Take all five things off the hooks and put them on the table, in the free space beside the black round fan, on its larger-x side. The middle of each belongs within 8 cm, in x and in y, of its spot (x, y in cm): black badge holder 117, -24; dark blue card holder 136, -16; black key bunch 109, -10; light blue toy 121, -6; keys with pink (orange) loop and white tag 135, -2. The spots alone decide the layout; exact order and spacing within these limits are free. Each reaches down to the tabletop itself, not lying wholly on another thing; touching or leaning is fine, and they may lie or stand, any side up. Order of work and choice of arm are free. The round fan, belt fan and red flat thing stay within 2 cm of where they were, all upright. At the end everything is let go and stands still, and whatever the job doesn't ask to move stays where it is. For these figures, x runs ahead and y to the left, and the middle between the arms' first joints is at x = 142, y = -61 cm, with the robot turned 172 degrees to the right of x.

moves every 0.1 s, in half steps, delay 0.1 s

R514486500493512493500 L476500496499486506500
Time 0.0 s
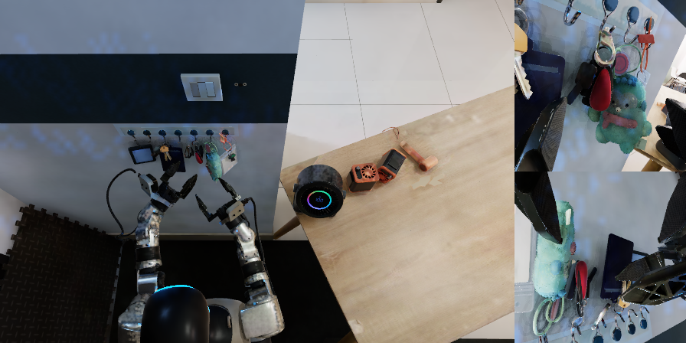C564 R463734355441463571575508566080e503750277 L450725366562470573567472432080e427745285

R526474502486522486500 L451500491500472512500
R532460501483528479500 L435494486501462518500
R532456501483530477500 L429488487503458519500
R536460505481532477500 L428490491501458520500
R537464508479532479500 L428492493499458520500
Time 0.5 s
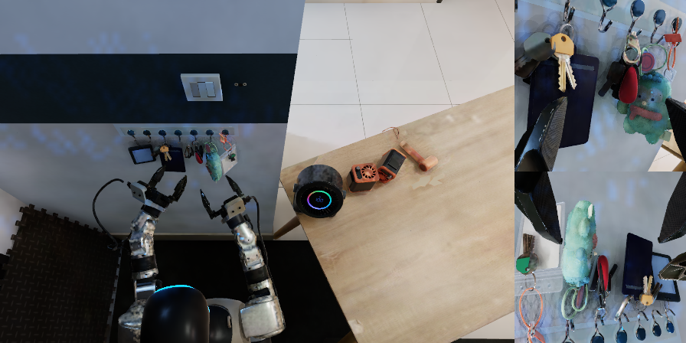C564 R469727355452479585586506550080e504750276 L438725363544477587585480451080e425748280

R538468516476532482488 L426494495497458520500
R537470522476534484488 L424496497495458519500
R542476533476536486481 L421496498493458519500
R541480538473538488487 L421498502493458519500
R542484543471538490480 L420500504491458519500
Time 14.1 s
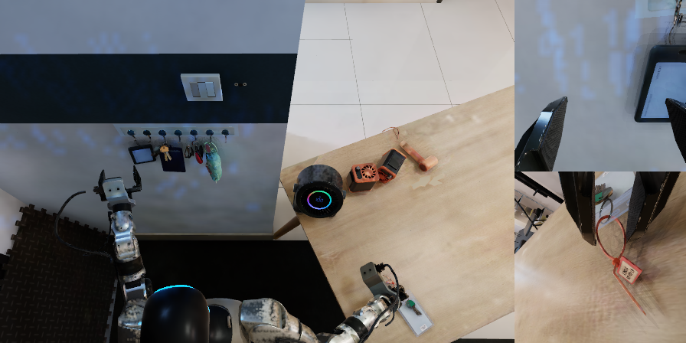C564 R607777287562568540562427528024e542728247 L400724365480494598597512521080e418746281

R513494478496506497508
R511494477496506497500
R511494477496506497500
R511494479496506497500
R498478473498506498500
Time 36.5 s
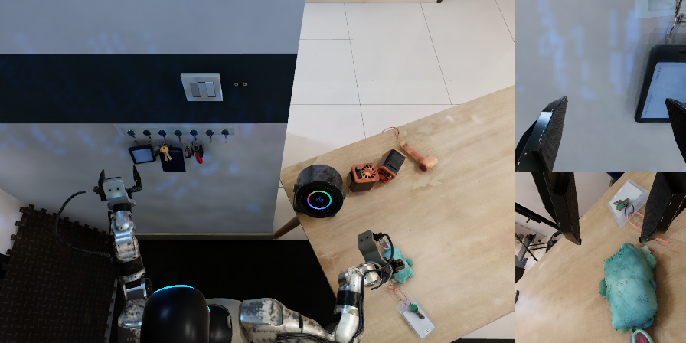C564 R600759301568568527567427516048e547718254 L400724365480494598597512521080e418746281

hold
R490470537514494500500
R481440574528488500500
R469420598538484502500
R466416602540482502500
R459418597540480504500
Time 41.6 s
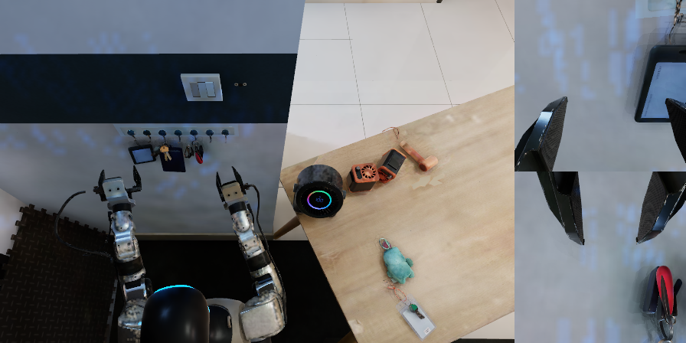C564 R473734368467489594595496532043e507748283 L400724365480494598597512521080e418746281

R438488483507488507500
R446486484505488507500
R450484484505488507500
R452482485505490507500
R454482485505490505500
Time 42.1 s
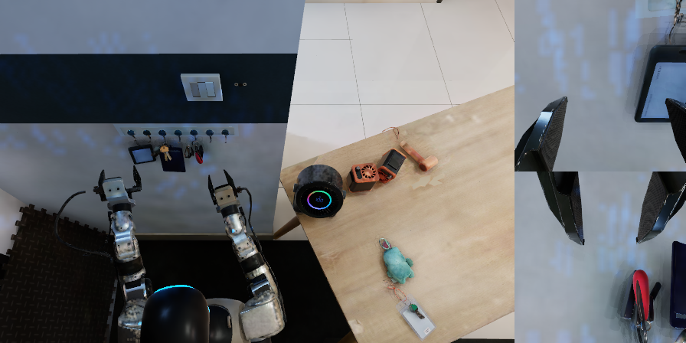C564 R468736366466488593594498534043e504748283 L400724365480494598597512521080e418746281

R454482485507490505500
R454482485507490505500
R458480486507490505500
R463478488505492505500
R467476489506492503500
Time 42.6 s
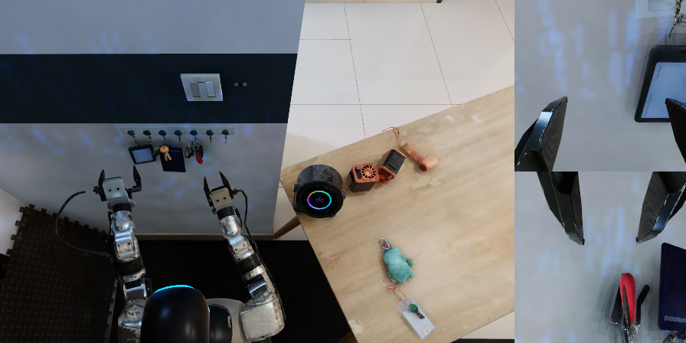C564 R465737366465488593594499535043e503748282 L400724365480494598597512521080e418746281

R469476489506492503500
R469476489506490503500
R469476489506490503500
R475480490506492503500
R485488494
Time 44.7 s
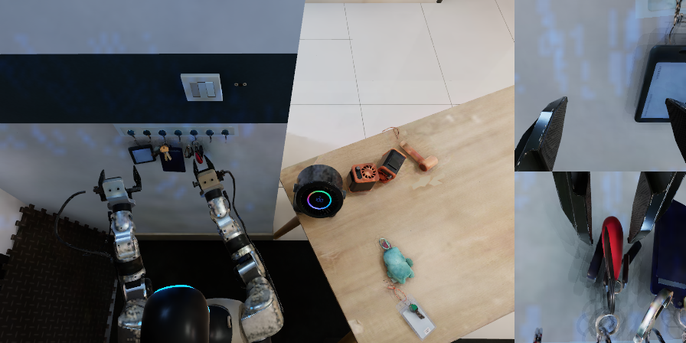C564 R456730377462485591592500538023e496741294 L400724365480494598597512521080e418746281

R500500502500500500477
R500500502500500500477
R500500502500500500477
R501492496
R501482492
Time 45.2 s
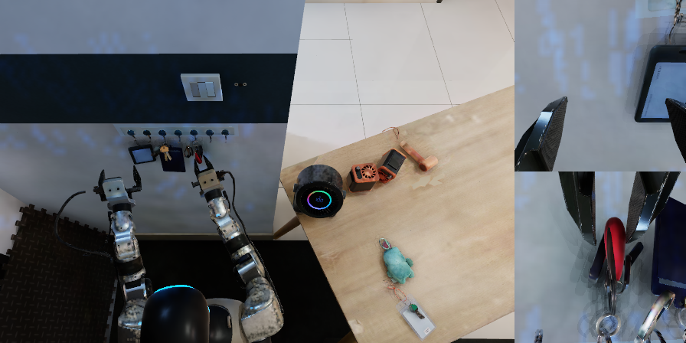C564 R456730377463485592593500538023e496741294 L400724365480494598597512521080e418746281

R500472484
R499468478
R502476470
R503482466
R502488472
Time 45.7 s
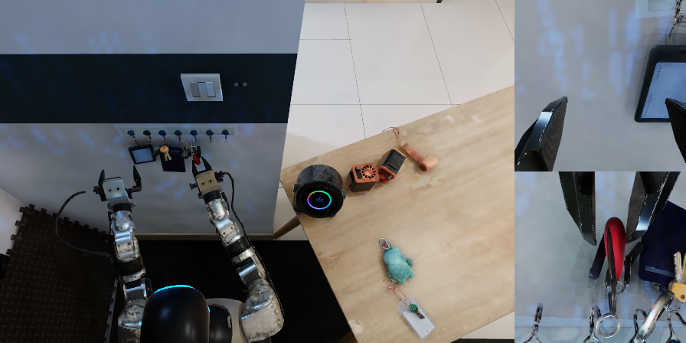C564 R456726372462485591592500538023e497742292 L400724365480494598597512521080e418746281

R504486476
R507490481
R507490481
R509492483
R509494483
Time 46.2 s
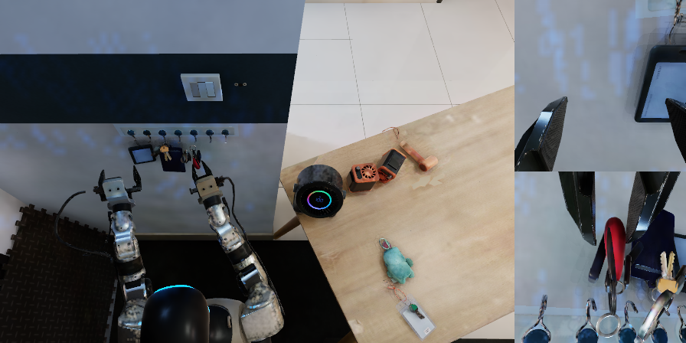C564 R456723368462485591592500539023e498744290 L400724365480494598597512521080e418746281

R509494483
R506494485
R505496491
R503500496
R502502498
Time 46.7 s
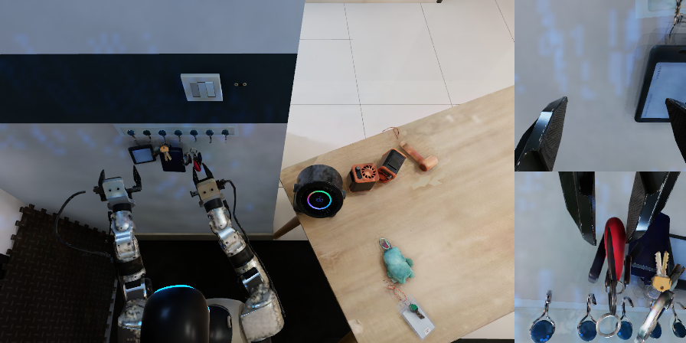C564 R457722366462484591592500539023e499745288 L400724365480494598597512521080e418746281

R504504499
R502504498
hold
hold
hold
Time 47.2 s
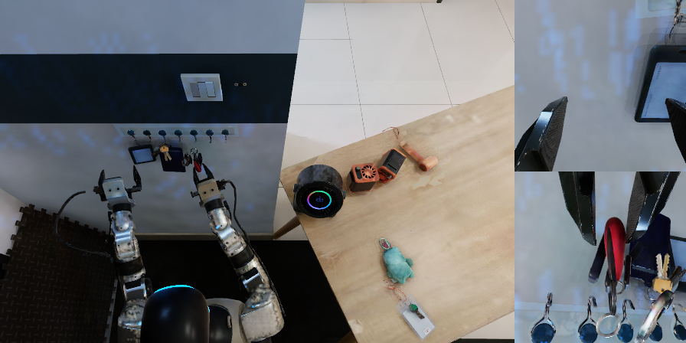C564 R457722366462485591592500539023e499745288 L400724365480494598597512521080e418746281

hold
R532498501500504502490
R561496501500506502490
R583492502497510504490
R554492502497506504490
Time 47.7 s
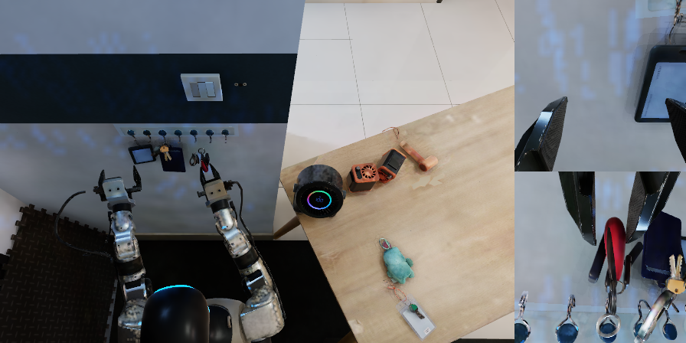C564 R466722366466485593594501535023e503746287 L400724365480494598597512521080e418746281

R557492500498506502490
R567496500498508500490
R585498501498510500490
R557496500500506502490
R559498501498508500490
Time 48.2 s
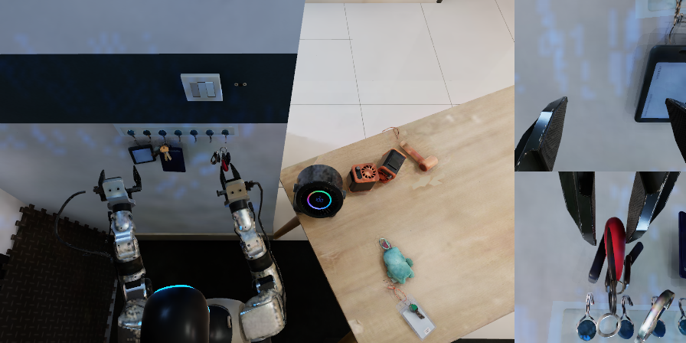C564 R480721366471485594595502530023e509747284 L400724365480494598597512521080e418746281

R569500500497510495490
R587500501495512493490
R561500501497508495490
R561500499497510495490
R571502499493512493490
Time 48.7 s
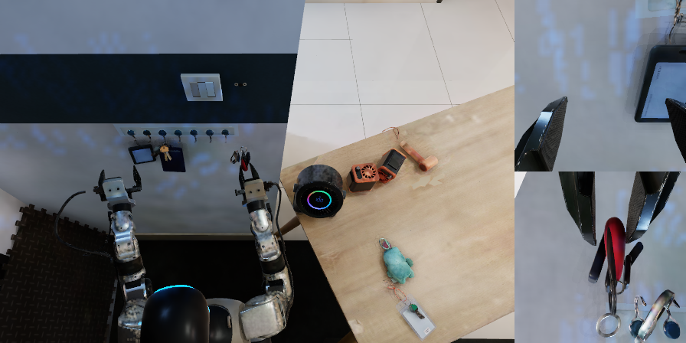C564 R492721365475488596597499525023e515747283 L400724365480494598597512521080e418746281

R589502499494516489490
R563502499495510493490
R565502500493512493490
R575502499491514491490
R593502500490518488490
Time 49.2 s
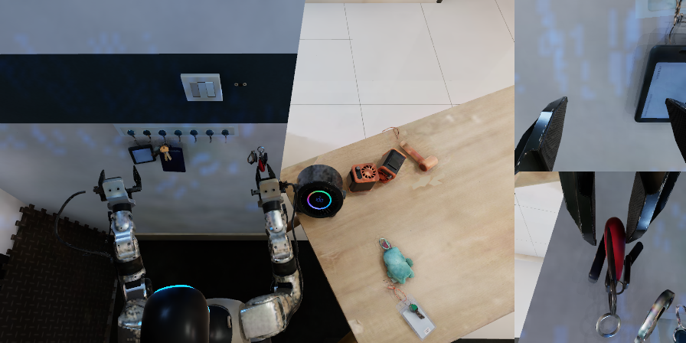C564 R507721365483494598598493516023e521745281 L400724365480494598597512521080e418746281

R565504500493512493490
R567504500491514493490
R579506500489518492490
R597504498487522490490
R571504499491516495490
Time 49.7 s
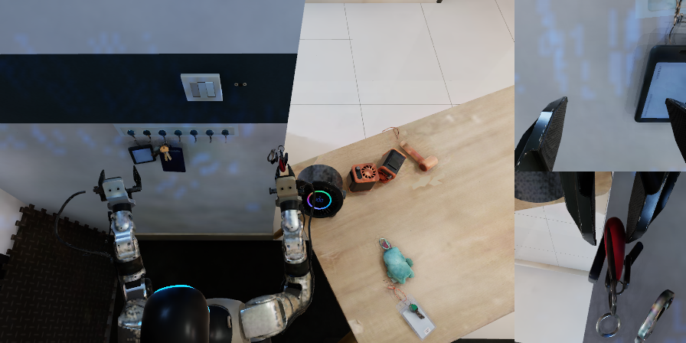C564 R522721364493500600599486507023e527742280 L400724365480494598597512521080e418746281

R573504497489516494490
R581502496489520494490
R600500493485524492490
R572502495488518496490
R574502493488518498490
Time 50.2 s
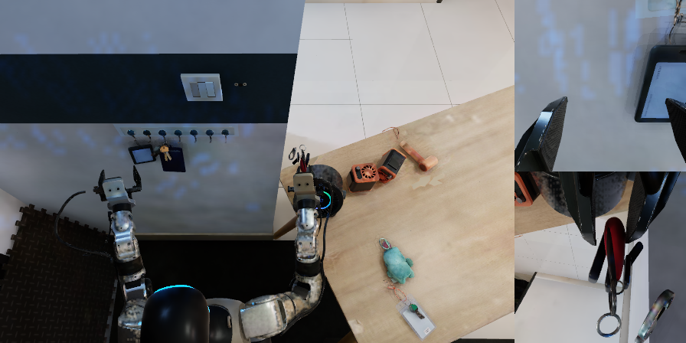C564 R536720364504508600598481497023e533738280 L400724365480494598597512521080e418746281

R582500490488522498490
R599496487486526496490
R574496491492520499490
R573496487490520500490
R583496484488524502490
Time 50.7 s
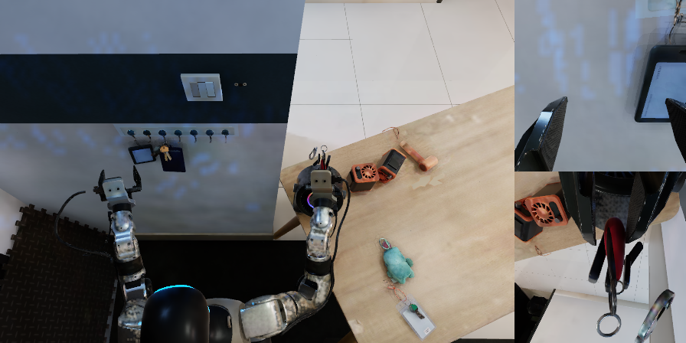C564 R549721362515516598597479488023e537734280 L400724365480494598597512521080e418746281

R600494481486528502490
R571494484491520503490
R572498480490522502490
R580498476487524504490
R591502471485528506490
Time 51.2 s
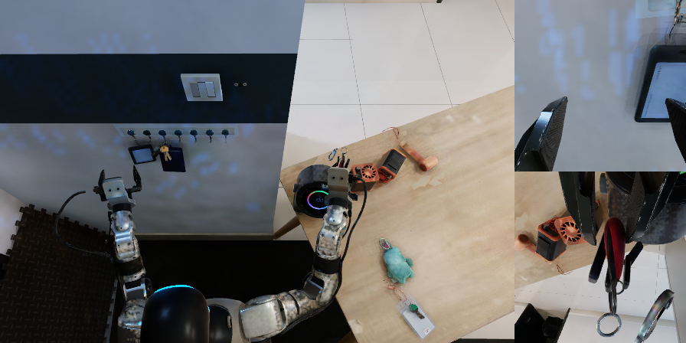C564 R563721359529525592595477477023e540729281 L400724365480494598597512521080e418746281

R590508465483530508490
R589516461480530509490
R576514465483526508490
R568524462480526511490
R567534455478528513490
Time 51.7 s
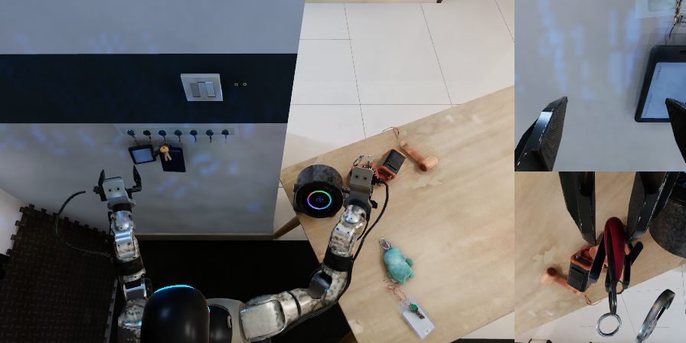C564 R578725353542539582591479464023e543723281 L400724365480494598597512521080e418746281

R556526462482522511490
R548536461480520511490
R545546456476520513490
R538538459478518511490
R531544458478518511490
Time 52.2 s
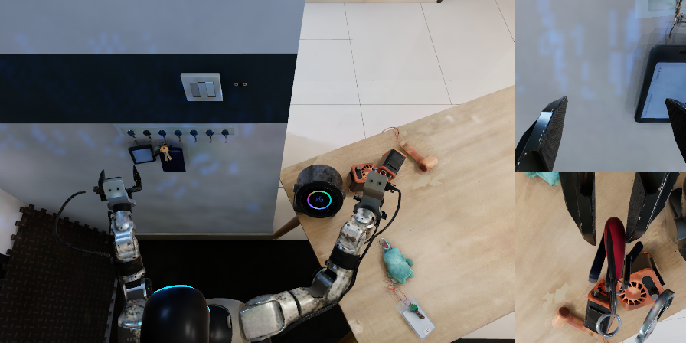C564 R586735345547557568587480456023e544720281 L400724365480494598597512521080e418746281

R525552453474518512490
R525546457476516511490
R519552454474514510490
R513556451474512510490
R511550455476510509490
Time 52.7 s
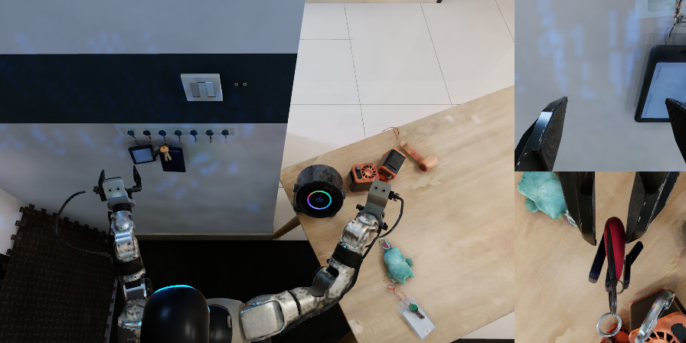C564 R588747338546571553586479453023e544720282 L400724365480494598597512521080e418746281

R507560451472510510490
R504566448470510510490
R504564448470510510490
R508562463481508505490
R511566477492506501490
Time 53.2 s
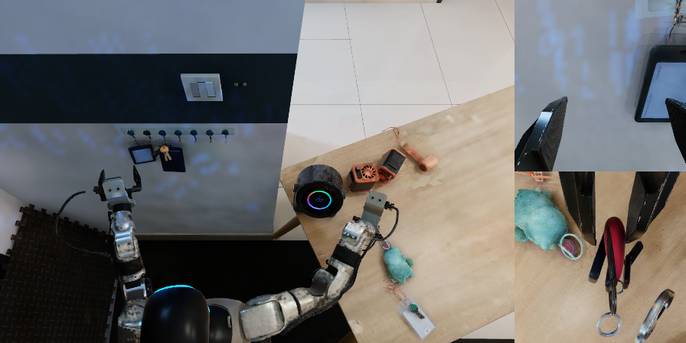C564 R586761330542583536586477454023e543722282 L400724365480494598597512521080e418746281

R512556488
R518536489501506496490
R518518489499506496490
R516514488498506498490
R516504488498504498514
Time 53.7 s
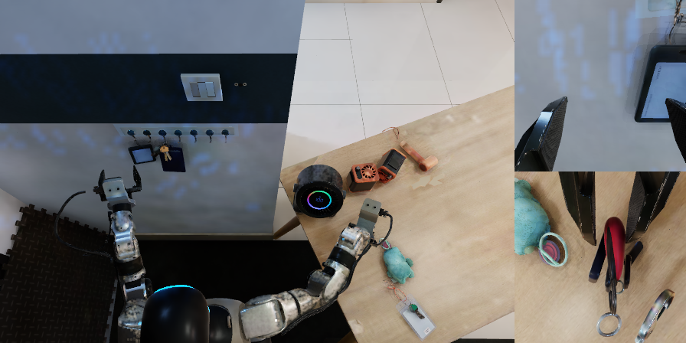C564 R586771329541584536586477454023e541725282 L400724365480494598597512521080e418746281

R514500490498504498513
R511496492498504498511
R512496490
R512496490
R512496490
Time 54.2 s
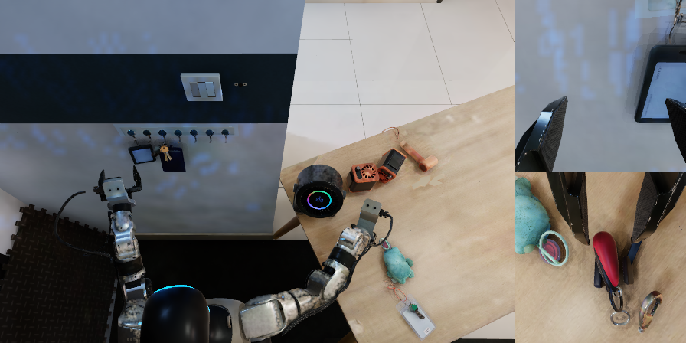C564 R587771329542583536586477454034e542725281 L400724365480494598597512521080e418746281

R500478484
R487460480
R471420475
R459394474
R471420479
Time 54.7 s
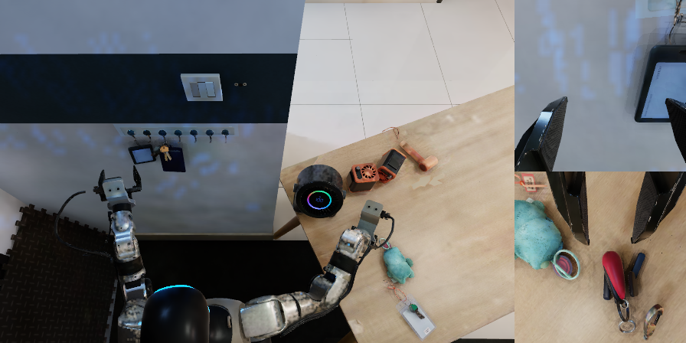C564 R584760325543583534585475453034e543725278 L400724365480494598597512521080e418746281

R484464487
R497492493
R503496496
R503498496
R503498496
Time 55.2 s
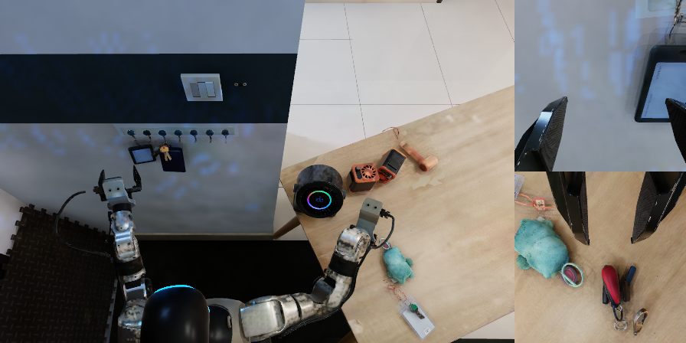C564 R582756324543583535585476453034e544724277 L400724365480494598597512521080e418746281

hold
hold
hold
hold
R513472518515498492500
R525442538530498486500
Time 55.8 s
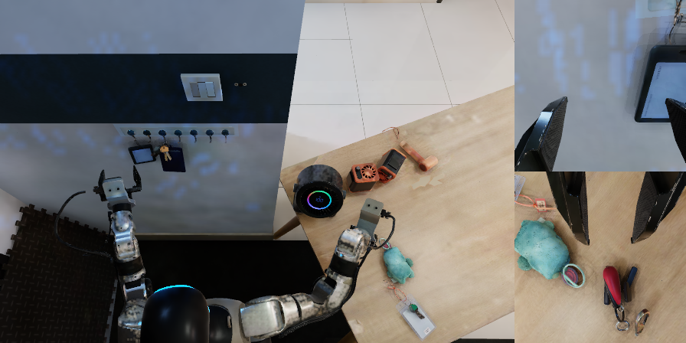C564 R582755324543583536585476452034e544724277 L400724365480494598597512521080e418746281

R530422553541496482500
R530416555543496482500
R522414558541494480500
R515412559541492480500
R497418560539488480500
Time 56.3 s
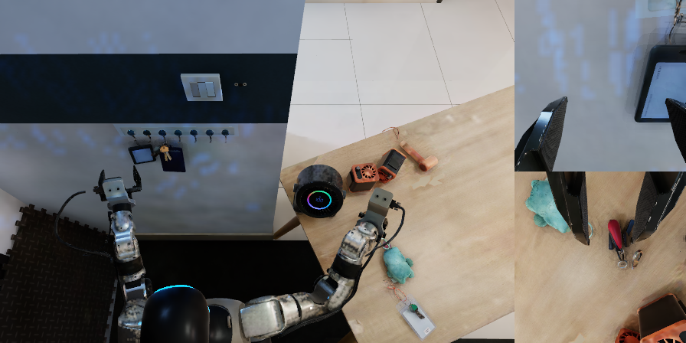C564 R588739336551562560584480449034e544723277 L400724365480494598597512521080e418746281

R485418562540484478500
R463432561535480481518
R451446559531478484518
R448460551524480487510
R438476547518480491518
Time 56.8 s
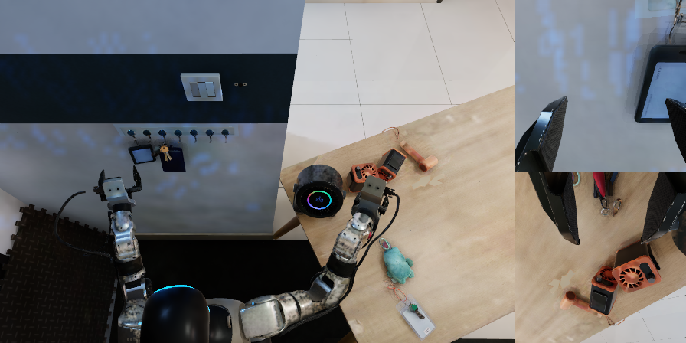C564 R582726348548539578588481455052e542725279 L400724365480494598597512521080e418746281

R430482548517480494518
R422484549515478494510
R444488534511484496500
R441492530509484497500
R430498532510482500500
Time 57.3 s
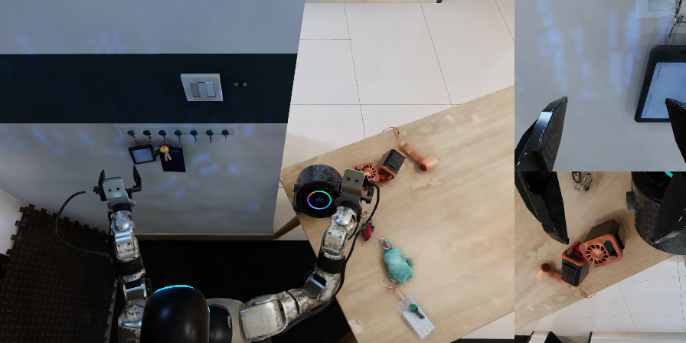C564 R569724355540530586591481464069e539729282 L400724365480494598597512521080e418746281

R415500538510478501500
R437496529508484499500
R436496525508484501500
R425498525508484501500
R412498531510480503500
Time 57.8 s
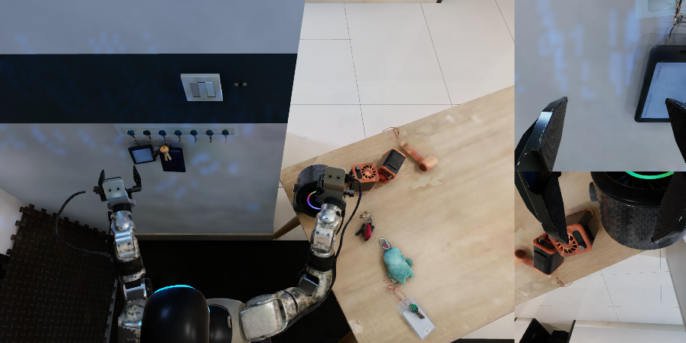C564 R555725361529526592595483475069e535733284 L400724365480494598597512521080e418746281

R434500522506484503500
R434498520506484503500
R422498521508482503500
R407498525510480503500
R433496516508486503500
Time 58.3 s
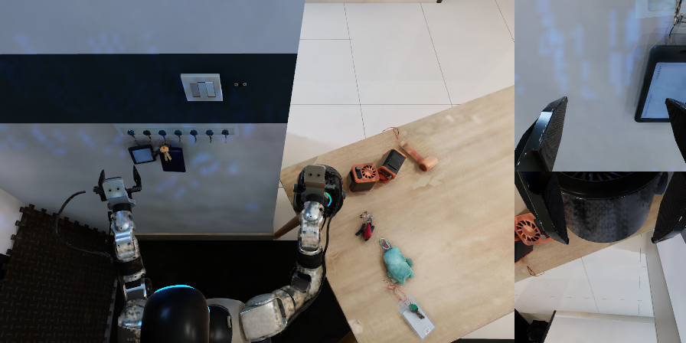C564 R540726365518523596598486485069e531736286 L400724365480494598597512521080e418746281

R431492516508486503500
R421492514507482505500
R404494518507480505500
R429494512505484505500
R428492511507484505500
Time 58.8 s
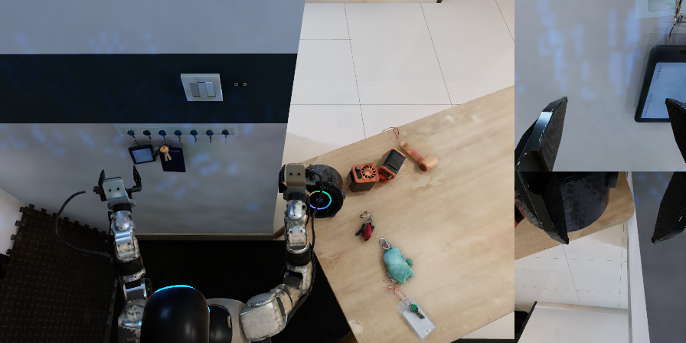C564 R526726368507520598599489495069e525738288 L400724365480494598597512521080e418746281

R420492510507482505500
R403490512509480507500
R426488507507486505500
R424486505507486505500
R418486506507484505500
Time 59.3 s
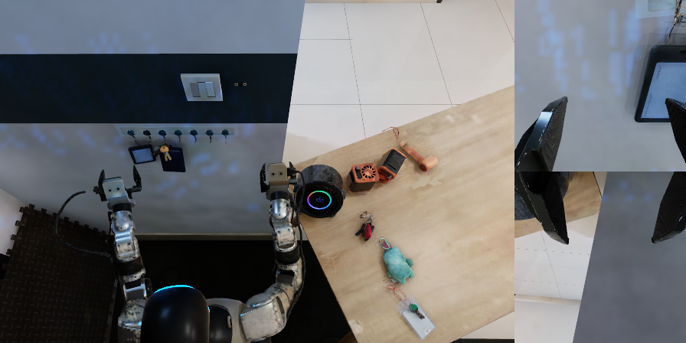C564 R512726369498517598600493503069e520740290 L400724365480494598597512521080e418746281

R402486506507480507500
R429486503507486505500
R427486503507486505500
R417486502507484505500
R401484501507480507500
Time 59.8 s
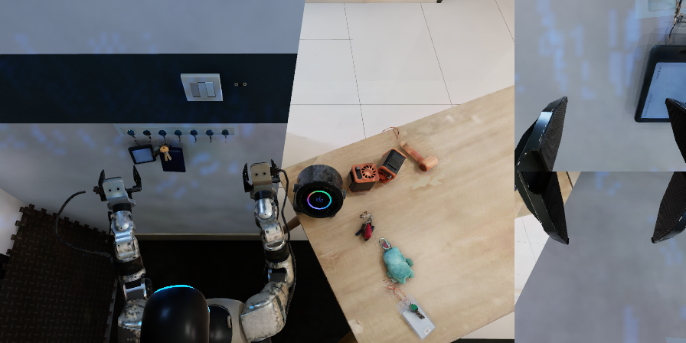C564 R497725370487514598599497513069e514741292 L400724365480494598597512521080e418746281

R427488501505486505500
R425488499505486505500
R415488497505486507500
R400486495505482507500
R424488497505486505500
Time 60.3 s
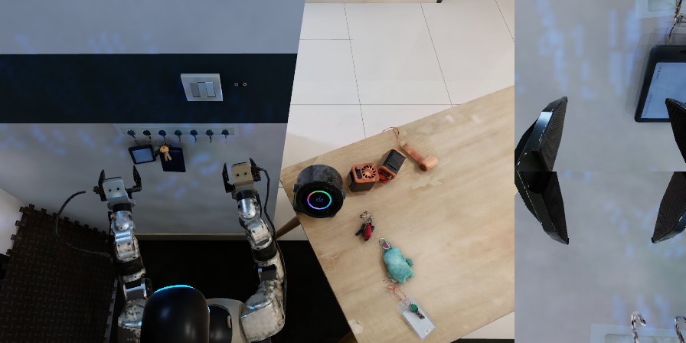C564 R482724370478511597598501522069e508741293 L400724365480494598597512521080e418746281

R426488495506488503500
R414490493505486505500
R398490493505484505500
R422490494504486503500
R422492492504488501500
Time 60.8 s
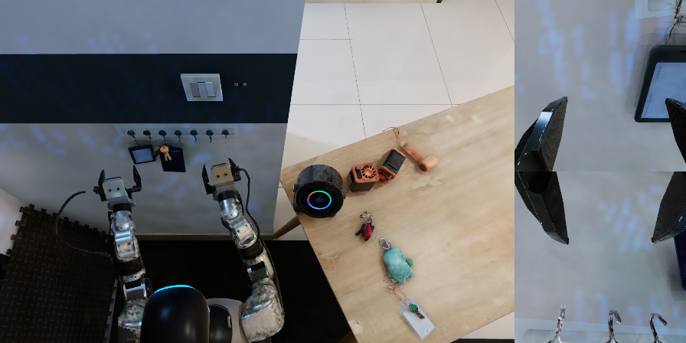C564 R467724370471510595596503529069e501741294 L400724365480494598597512521080e418746281

R415496489504486501500
R404498490506486501500
R421494488506486501500
R433494490506490499500
R437494489506490499500
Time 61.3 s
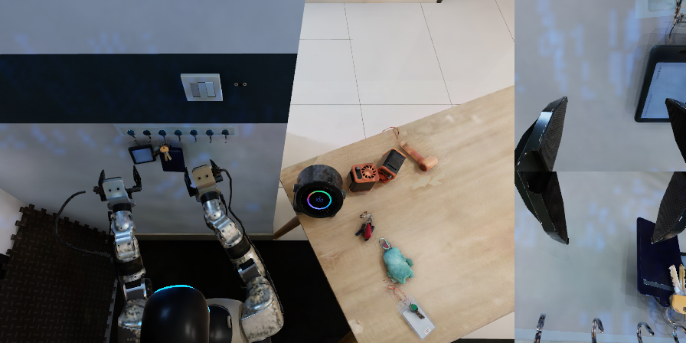C564 R456726369466509594594502534069e495740295 L400724365480494598597512521080e418746281

R437494489506490499500
R443494487506490499500
R451490489504492499500
R455488489504492499500
R457486490506492501500
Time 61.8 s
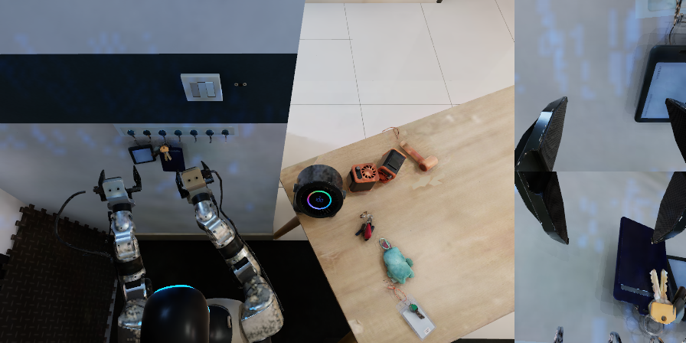C564 R449728369464510593593500536069e493739295 L400724365480494598597512521080e418746281

R459488488506492501500
R459486488506492501500
R459486488506492501500
R463484488506492501500
R469482489506492501500
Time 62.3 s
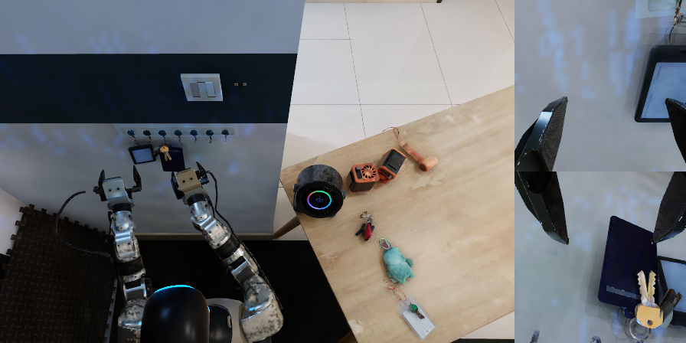C564 R446730368463510592593500537069e491739295 L400724365480494598597512521080e418746281

R473480490506494501500
R473480488504494501500
R475480488504494501500
R475482488504494503500
R481484491504494503500
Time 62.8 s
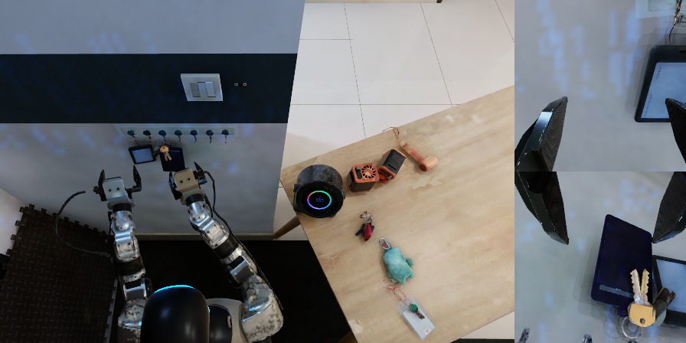C564 R444729368462509592592499538069e490738295 L400724365480494598597512521080e418746281

R489488494
R494492497
hold
hold
hold
